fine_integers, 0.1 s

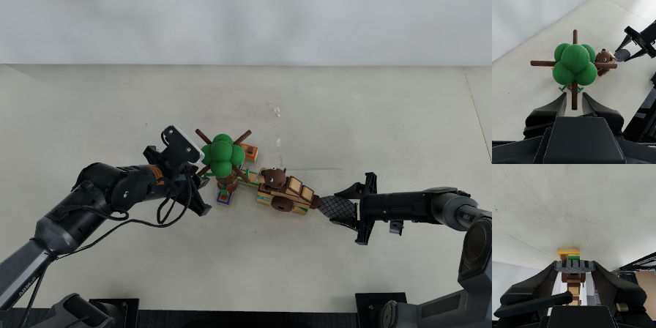R 247 -211 66, 19 68 -71, -96 27 0, 56. L 262 100 219, 41 -43 -81, -72 -69 0, 25. Camera 2 2 849, 42 1 -91, 1 -100 0
24722,-21120,6555,-14846,19510,6104,5585,26162,10010,21949,25497,-10946,8336,2525

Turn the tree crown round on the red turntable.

24700,-21111,6530,-14845,19506,6106,5324,26242,9995,21965,25537,-10873,8349,1016
